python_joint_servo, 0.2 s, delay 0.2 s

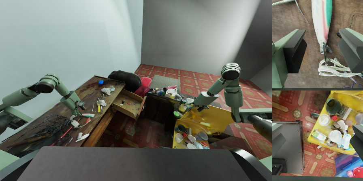R joints 133 -50 -86 -114 73 142 50, 436 -443 105, 3 1 -100, 0 -100 -1, 75. L joints 52 44 -59 -122 -73 109 25, 442 461 61, -1 -1 -100, -100 6 1, 39. Torso joints 597. Base. Camera 103 -3 630, 73 1 -69, 1 -100 0
right.servo_j([2.317, -0.879, -1.494, -1.983, 1.281, 2.479, 0.871])
right.gripper.move(0.075)
left.servo_j([0.901, 0.761, -1.026, -2.129, -1.270, 1.903, 0.444])
left.gripper.move(0.039)
torso.move(0.597)
base.move(0.000, 0.000, 0.000)

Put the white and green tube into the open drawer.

left.servo_j([0.951, 0.767, -1.007, -2.117, -1.202, 1.865, 0.461])
left.gripper.move(0.030)
